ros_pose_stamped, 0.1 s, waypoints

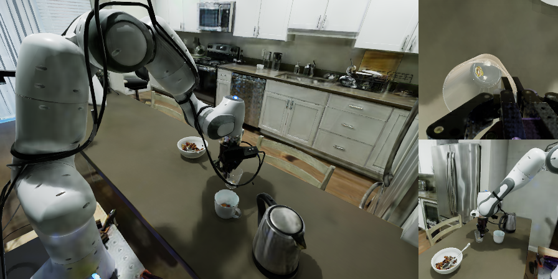R 557 -41 67, 1 0 -100, -91 42 -1, 7. Camera -9 -469 641, 63 60 -49, 70 -71 3
pose: {position: {x: 0.5571, y: -0.0405, z: 0.0673}, orientation: {x: -0.537, y: 0.843, z: -0.002, w: 0.006}}
gripper: {position: 0.0072}

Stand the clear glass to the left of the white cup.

pose: {position: {x: 0.5534, y: -0.0402, z: 0.0685}, orientation: {x: -0.536, y: 0.844, z: 0.000, w: 0.002}}
gripper: {position: 0.0002}
